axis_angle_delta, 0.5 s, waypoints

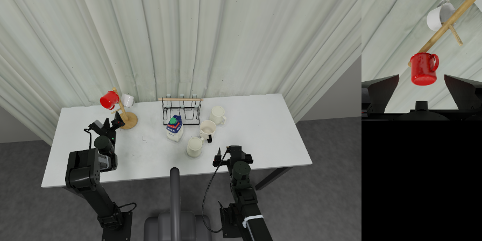R 272 -251 243, 94 0 -34, 0 100 0, 83. L 460 304 256, 100 3 5, 1 74 -67, 83. Camera -100 -9 1111, 53 -3 -85, -4 -100 1

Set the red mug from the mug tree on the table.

right position: 0.0 0.0 0.0; rotation: -0.77 0.55 -0.33 0.1; gripper: 8.4
left position: 4.0 2.2 1.5; rotation: -0.57 -0.73 0.38 8.0; gripper: 8.4
